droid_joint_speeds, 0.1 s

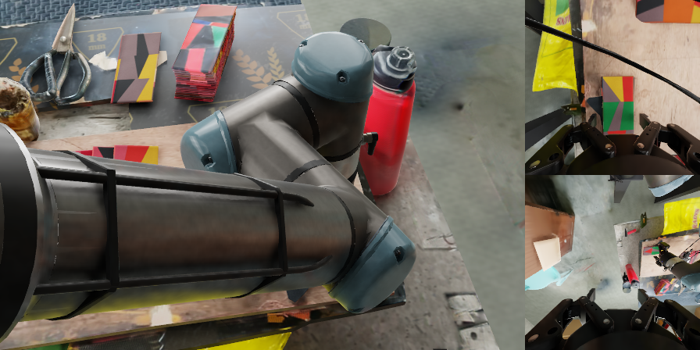R joints 44 -127 110 -95 -69 -41, 375 -368 415, 49 0 -87, 1 100 1, 87. L joints 37 -66 108 -133 -90 30, 441 -65 17, -1 0 -100, 99 12 -1, 88. Camera 1 5 716, 63 -1 -78, -1 -100 0

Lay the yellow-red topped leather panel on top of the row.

[0.00, 0.00, 0.00, 0.00, 0.00, 0.00, 0.00, 0.00, 0.00, 0.00, 0.00, 0.00, 0.00, 0.40]
